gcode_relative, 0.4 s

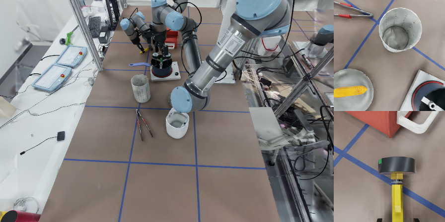R 653 -250 29, -32 -20 -93, -53 85 0, 45. L 447 219 336, 1 0 -100, 56 -83 1, 80. Camera 369 1119 1017, 3 -57 -82, -100 -4 0

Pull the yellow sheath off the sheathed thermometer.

T1 G91 G1 X-0.7 Y-0.6 Z-2.5 A0.0 B0.0 C0.0 S45.0
T2 G91 G1 X0.0 Y0.0 Z0.0 A0.0 B0.0 C0.0 S80.5
